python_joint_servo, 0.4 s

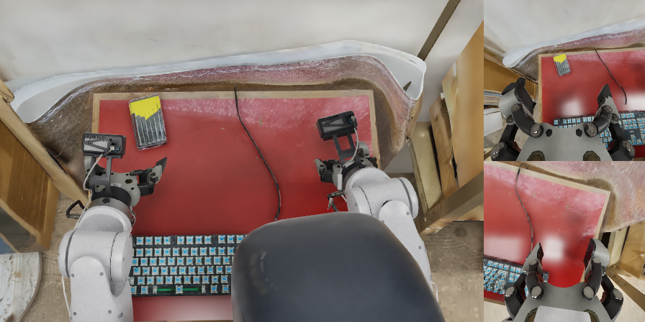R joints -80 -85 79 -119 -89 5 80, 447 -173 135, 62 8 -78, 15 -99 2, 82. L joints 88 -85 -93 -127 77 -8 -63, 465 231 225, 83 -16 -53, -18 -98 1, 121. Camera 79 66 1284, 32 -4 -95, -12 -99 0
right.servo_j([-1.398, -1.485, 1.375, -2.069, -1.553, 0.083, 1.394])
right.gripper.move(0.082)
left.servo_j([1.536, -1.479, -1.620, -2.225, 1.342, -0.131, -1.095])
left.gripper.move(0.121)

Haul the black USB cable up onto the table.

right.servo_j([-1.282, -1.587, 1.267, -1.880, -1.634, 0.142, 1.519])
right.gripper.move(0.055)
